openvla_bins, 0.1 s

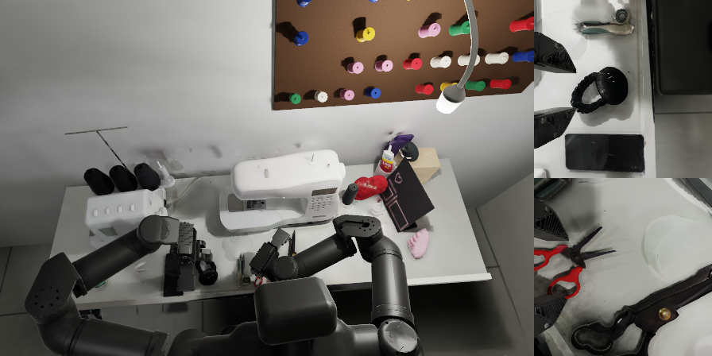R -1 359 1246, 0 45 89, 84 49 -25, 62. L -226 280 1142, 1 44 90, -100 4 -1, 42. Camera 1293, -1 -45 -89

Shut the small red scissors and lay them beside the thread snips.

128 129 128 128 128 128 50 128 128 128 128 128 128 101
